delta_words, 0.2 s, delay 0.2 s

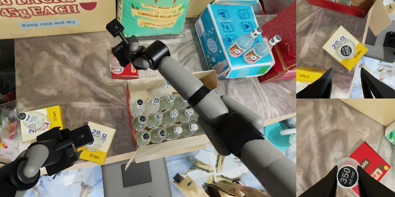R -19 603 360, -49 76 43, 67 0 75, 27. L -117 547 7, 38 91 17, 42 0 -91, 40. Camera 822, 16 95 27, 99 -17 0

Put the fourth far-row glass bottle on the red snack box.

R right 1 down 18 tipaway 0 close 27 L right 0 tipaway 0 open 1
